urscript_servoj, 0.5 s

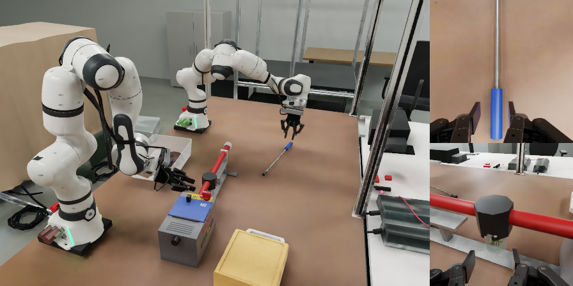R joints 4 13 58 -164 -136 118 163, 289 -187 98, 80 39 -45, 44 -90 0, 56. L joints -51 54 61 -103 -69 107 142, 610 478 77, -7 -30 -95, -98 21 0, 42. Camera 767 -1175 890, -31 83 -47, 94 35 0
servoj([0.0775, 0.2233, 1.0182, -2.8672, -2.3807, 2.0529, 2.8468]) # right
rq_move(96) # right
servoj([-0.8823, 0.9388, 1.0689, -1.7941, -1.2102, 1.8661, 2.4715]) # left
rq_move(134) # left

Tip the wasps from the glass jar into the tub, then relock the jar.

servoj([0.0762, 0.4541, 0.8809, -2.7597, -2.5328, 1.9495, 2.7523]) # right
rq_move(136) # left
